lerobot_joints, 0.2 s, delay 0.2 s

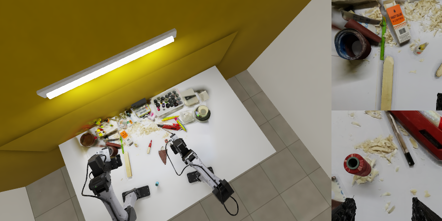R joints 26 69 42 -28 2 4, 279 -118 103, 52 22 -83, 36 -93 -2, 50. L joints 12 78 98 -84 7 9, 277 288 297, 44 -4 -90, 0 -100 4, 94. Camera 205 -34 1314, 26 -7 -96, -27 -96 0
{"right_j1.pos": 26.4, "right_j2.pos": 69.3, "right_j3.pos": 41.8, "right_j4.pos": -27.9, "right_j5.pos": 1.5, "right_j6.pos": 4.2, "right_grip.pos": 53, "left_j1.pos": 11.8, "left_j2.pos": 78.2, "left_j3.pos": 97.8, "left_j4.pos": -84.3, "left_j5.pos": 7.3, "left_j6.pos": 9.5, "left_grip.pos": 100}

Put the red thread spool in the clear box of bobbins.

{"right_j1.pos": 30.0, "right_j2.pos": 74.7, "right_j3.pos": 46.1, "right_j4.pos": -26.8, "right_j5.pos": 1.7, "right_j6.pos": 4.4, "right_grip.pos": 53, "left_j1.pos": 11.8, "left_j2.pos": 78.2, "left_j3.pos": 97.8, "left_j4.pos": -84.3, "left_j5.pos": 7.3, "left_j6.pos": 9.5, "left_grip.pos": 100}
